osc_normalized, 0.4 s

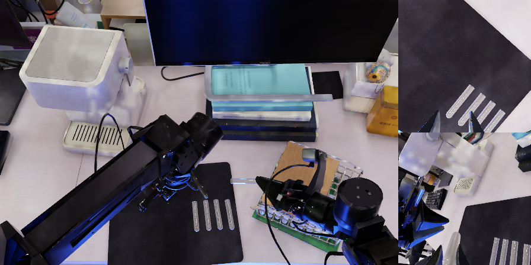R 329 -91 190, 59 78 -23, 34 -49 -80, 10. L 350 84 140, 25 12 -96, 70 -71 9, 22. Camera 3 -1 866, 54 4 -84, 2 -100 -4

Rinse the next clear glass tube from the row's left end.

[0.014, -0.269, 0.017, -0.220, -0.054, 0.164, 0.90, -0.057, -0.062, -0.120, 0.018, 0.018, -0.166, 0.53]
